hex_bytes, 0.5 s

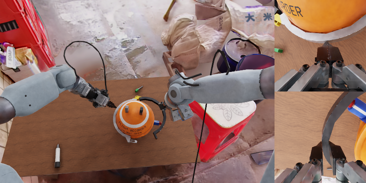R 127 827 381, -11 97 23, -91 0 -42, 11. L -108 835 389, 64 77 -8, -49 32 -81, 0. Camera 1381, 0 87 50, 100 0 0

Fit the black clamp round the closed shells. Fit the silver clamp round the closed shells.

85480D7E4800800800FFF8047FF803800800800FFF
